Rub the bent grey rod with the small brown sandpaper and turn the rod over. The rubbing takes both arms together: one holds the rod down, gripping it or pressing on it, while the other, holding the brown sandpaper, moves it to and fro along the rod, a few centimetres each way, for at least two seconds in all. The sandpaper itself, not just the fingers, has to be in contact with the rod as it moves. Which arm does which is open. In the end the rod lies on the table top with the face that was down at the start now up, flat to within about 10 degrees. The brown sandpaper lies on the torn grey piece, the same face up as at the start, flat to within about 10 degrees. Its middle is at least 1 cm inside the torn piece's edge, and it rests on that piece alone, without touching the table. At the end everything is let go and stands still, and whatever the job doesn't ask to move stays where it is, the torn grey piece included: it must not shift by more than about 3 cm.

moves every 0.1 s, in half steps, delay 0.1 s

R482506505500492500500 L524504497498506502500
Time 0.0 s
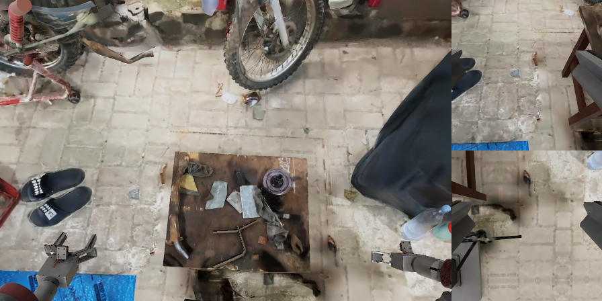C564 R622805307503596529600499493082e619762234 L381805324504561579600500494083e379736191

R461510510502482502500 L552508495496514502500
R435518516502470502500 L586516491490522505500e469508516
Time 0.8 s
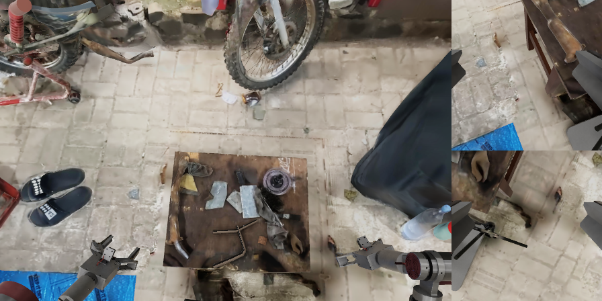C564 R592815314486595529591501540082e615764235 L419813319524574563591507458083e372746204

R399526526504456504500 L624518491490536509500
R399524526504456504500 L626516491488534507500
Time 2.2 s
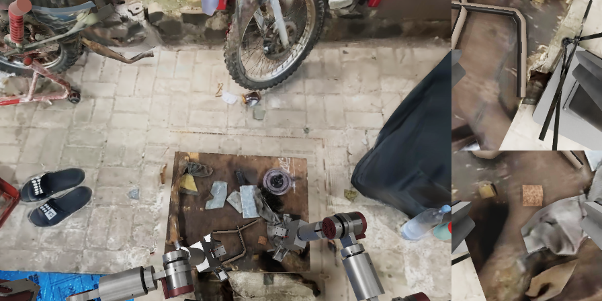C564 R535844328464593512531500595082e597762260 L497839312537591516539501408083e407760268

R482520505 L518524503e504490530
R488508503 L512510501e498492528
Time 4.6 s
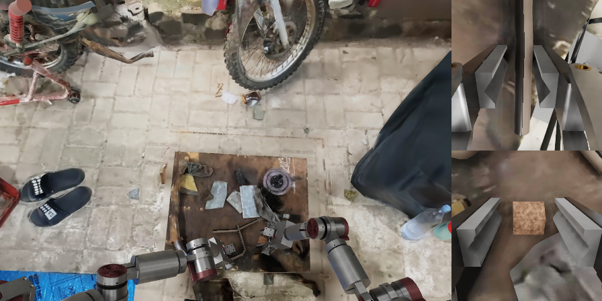C564 R528861332463592512530500595045e589758268 L500862315527596507539496408018e426746281

L500500500500502500486
L500500500500500500486
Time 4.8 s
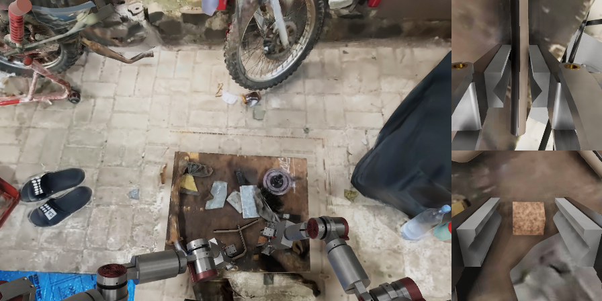C564 R528861332463592512530500595045e589758268 L501861314528596506538495408014e426746281

L500500500500500500486
hold
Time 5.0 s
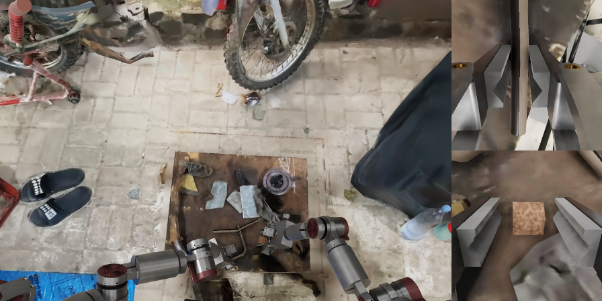C564 R528861332463592512530500595045e589758268 L501861314527596506538495408014e427746281

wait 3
R500502500
R498504500
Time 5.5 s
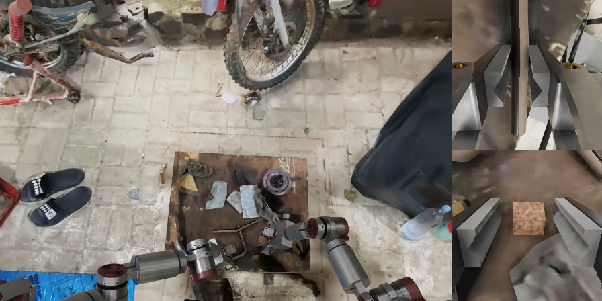C564 R528861332463592512530500595045e589758268 L501861314527596506538495408014e427746281

R498502500500500500495
R500500500500500500495
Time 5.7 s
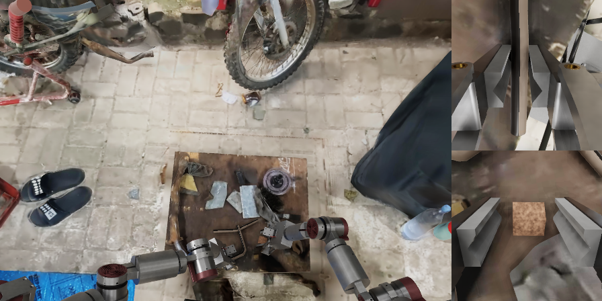C564 R528862332463592512530500595045e589758268 L501861314527596506538495408014e427746281

R500500500500500500494
R500502500500500500494
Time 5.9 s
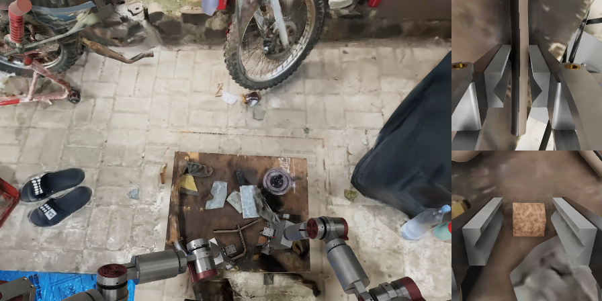C564 R528862332463592512530500595041e589758268 L501861314527596506538495408014e427746281

R500502500500500500494
R500500500500500500494
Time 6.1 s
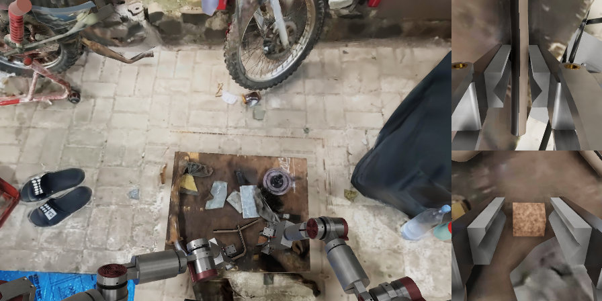C564 R528862332463592512530500595037e589758268 L501861314527596506538495408014e427746281

R500500500500500500494
R500500500500500500494
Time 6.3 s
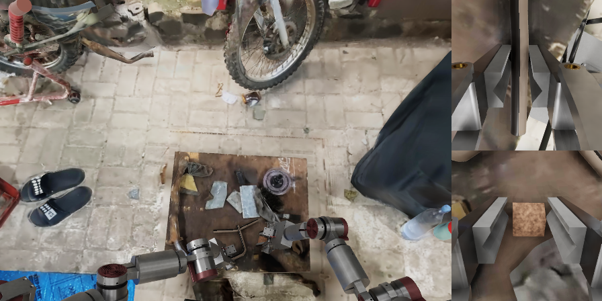C564 R528862332463592512530500595033e589758268 L501861314527596506538495408014e427746281

R500500500500500500494
R500500500500500500494
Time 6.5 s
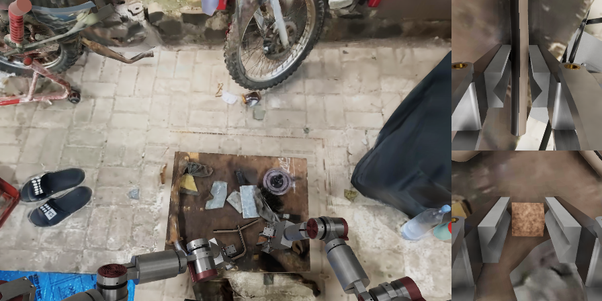C564 R528862332463592512530500595029e589758268 L501861314527596506538495408014e427746281

R500500500500500500494
R500500500500500500495
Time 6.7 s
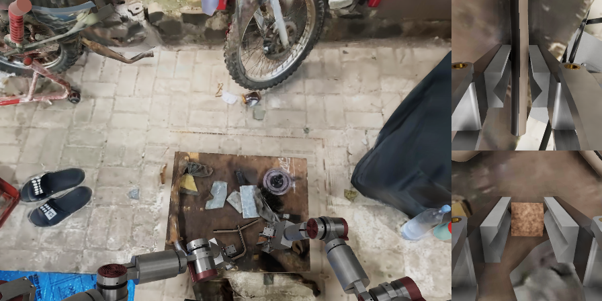C564 R528862332463592512530500595028e589758268 L501861314527596506538495408014e427746281

R500500500500500500495
R500478500500500500507
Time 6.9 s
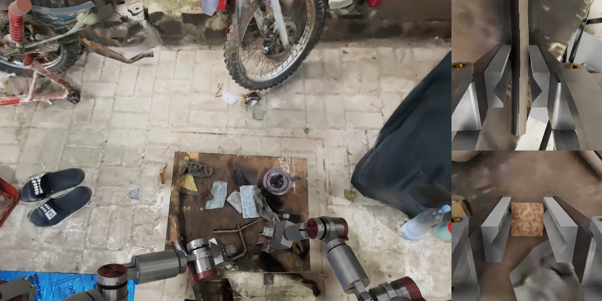C564 R528862332463592512530500595027e589758268 L501861314527596506538495408014e427746281

R500454500
R494460492498510500500
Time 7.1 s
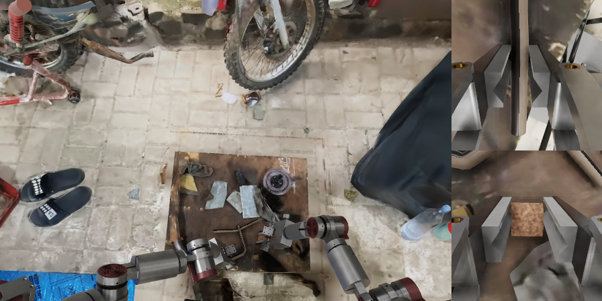C564 R527858332462592512530500595027e589758267 L501861314527596506538495408014e427746281

R487470487496520502500
R475484479494530508500
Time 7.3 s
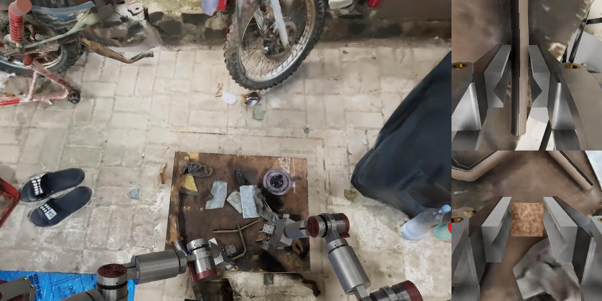C564 R527854333463592513534500594027e590759266 L501861314527596506538495408014e427746281

R464498472493542510500
R460504466493544510500
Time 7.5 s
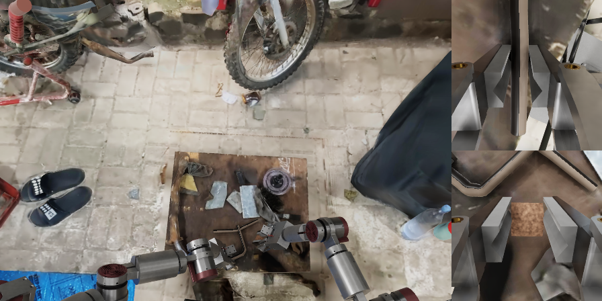C564 R523852330462591516549505587027e588760260 L501861314527596506538495408014e427746281

R460504466493542510500
R466502470494538508500
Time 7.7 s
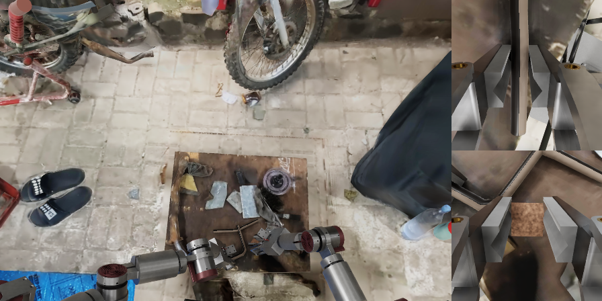C564 R519852327462590521563509577027e585761254 L501861314527596506538495408014e427746281

R468502474494532508500
R473504486496522506500e493502484
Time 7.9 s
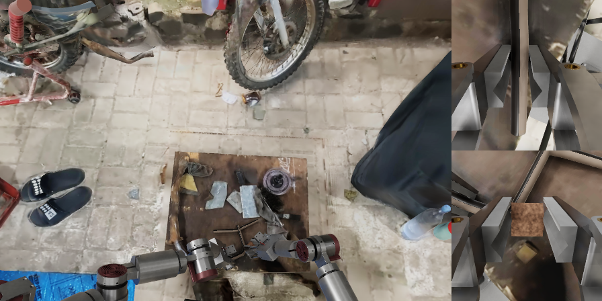C564 R516853325462589524573513567027e583762249 L501861314527596506538495408014e427746281

R478506497498516504500e500500502
R487508515500506502500
